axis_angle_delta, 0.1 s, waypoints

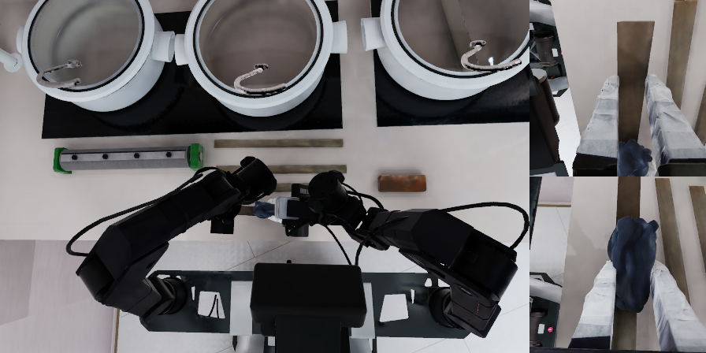R 196 71 64, 3 87 -50, 100 -3 2, 28. L 196 179 73, 1 23 -97, 100 -3 0, 21. Camera 149 -2 851, 15 11 -98, 2 -99 -11

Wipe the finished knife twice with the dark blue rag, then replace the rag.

right position: -0.7 -6.1 -2.4; rotation: -0.84 0.55 0.00 2.9; gripper: 0.0
left position: 0.1 -0.1 0.0; rotation: -0.84 -0.54 -0.09 0.8; gripper: 0.0
